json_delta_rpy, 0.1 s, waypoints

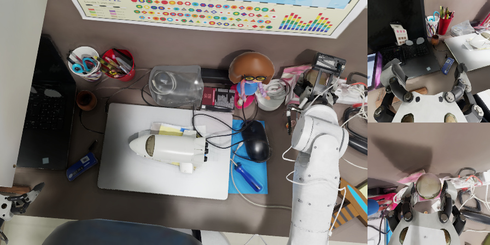R 568 -379 127, 80 -17 -58, -20 -98 0, 69. L 255 351 150, 94 -23 -26, -25 -97 -2, 120. Camera 203 -59 1029, 23 2 -97, 9 -100 0

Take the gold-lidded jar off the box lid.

{"right": {"position": {"x": -39.8, "y": -3.5, "z": 20.0}, "rotation": {"roll": -0.1, "pitch": -0.4, "yaw": -0.2}, "grip": 0.48}}
